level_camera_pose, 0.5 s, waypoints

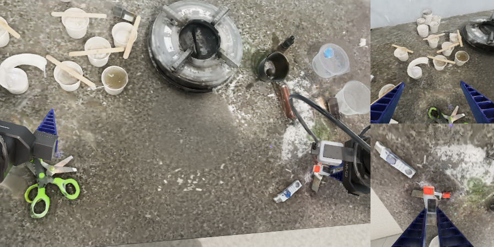R 519 660 119, 0 100 0, 22 0 98, 19. L -136 539 181, 16 57 81, 98 1 -20, 103. Camera 717, 24 93 29, 97 -25 0
R630665280500600500522500598019 L466635295516557581598501480103

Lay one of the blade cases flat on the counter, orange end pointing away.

R613668281500600500561500579005
